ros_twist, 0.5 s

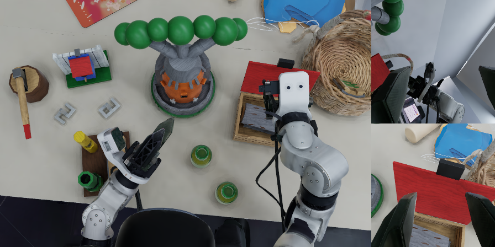R 373 -179 170, 85 6 -52, 12 -99 9, 48. L 259 36 220, 69 -52 50, -50 15 85, 68. Camera 96 -14 917, 24 2 -97, 7 -100 0

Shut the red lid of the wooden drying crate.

right_twist: {linear: {x: 0.013, y: -0.004, z: 0.016}, angular: {x: 0.12, y: -0.12, z: -0.27}}
right_gripper: {position: 0.048}
left_twist: {linear: {x: 0.000, y: 0.000, z: 0.000}, angular: {x: 0.00, y: 0.00, z: 0.00}}
left_gripper: {position: 0.069}
